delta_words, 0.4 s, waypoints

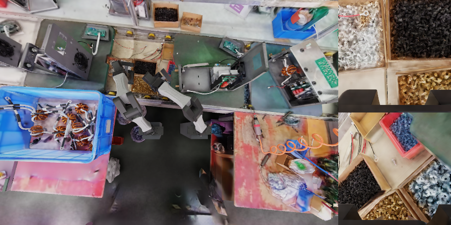R -84 818 339, 7 78 63, 65 44 -62, 42. L -277 855 349, 4 91 41, 99 1 -13, 23. Camera 898, 4 99 12, 100 -4 0

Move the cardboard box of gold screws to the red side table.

R open 1 L left 33 up 5 away 5 tipaway 1 ccw 2 tipleft 4 close 17
